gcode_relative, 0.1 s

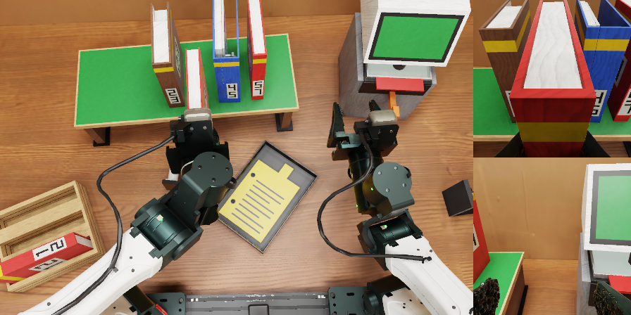R 344 -193 253, 100 5 -1, 5 -100 1, 66. L 320 96 273, 96 4 -28, 4 -100 -1, 26. Camera 16 22 931, 34 1 -94, -3 -100 -2

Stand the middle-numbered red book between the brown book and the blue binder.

T1 G91 G1 X0.0 Y0.0 Z0.0 A0.0 B0.0 C0.0 S66.0
T2 G91 G1 X16.8 Y1.2 Z-0.8 A0.0 B-0.3 C0.2 S0.0
